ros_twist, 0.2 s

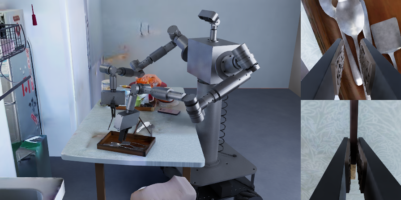R 517 -222 62, 3 0 -100, 93 -38 2, 5. L 553 117 61, 23 -9 -97, -81 -56 -14, 16. Camera 936 1614 847, -32 -88 -34, -94 34 0

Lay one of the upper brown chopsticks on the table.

right_twist: {linear: {x: 0.162, y: -0.186, z: -0.060}, angular: {x: 0.02, y: 0.08, z: -0.19}}
right_gripper: {position: 0.000}
left_twist: {linear: {x: 0.000, y: 0.000, z: 0.000}, angular: {x: 0.00, y: 0.00, z: 0.00}}
left_gripper: {position: 0.016}
